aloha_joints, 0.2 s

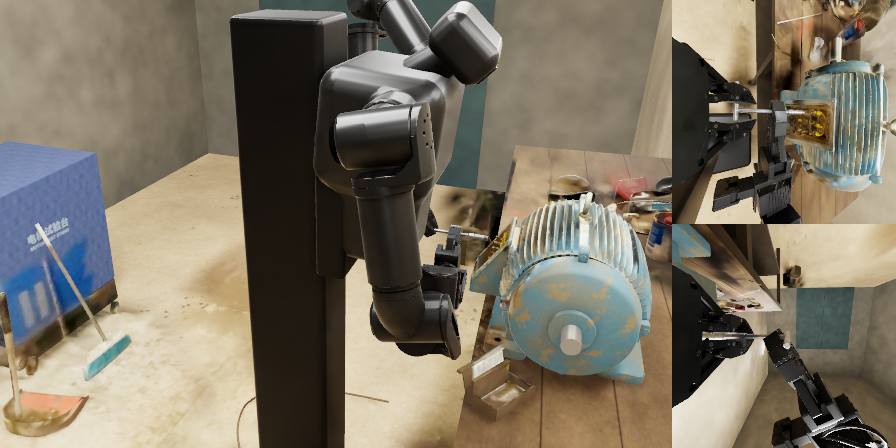R joints -18 -9 94 -84 79 -2 -25, 46 326 220, -3 98 17, 0 -17 98, 8. L joints 128 32 15 -142 24 -25 19, -16 312 222, 55 0 -83, 1 -100 1, 29. Camera 248 -1054 861, -32 85 -42, 94 35 0
[2.231, 0.556, 0.261, -2.481, 0.423, -0.441, 0.324, 0.28, -0.313, -0.154, 1.641, -1.464, 1.385, -0.027, -0.437, 0.08]

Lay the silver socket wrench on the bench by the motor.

[2.206, 0.557, 0.257, -2.483, 0.420, -0.424, 0.333, 0.00, -0.313, -0.156, 1.644, -1.467, 1.387, -0.027, -0.440, 0.00]
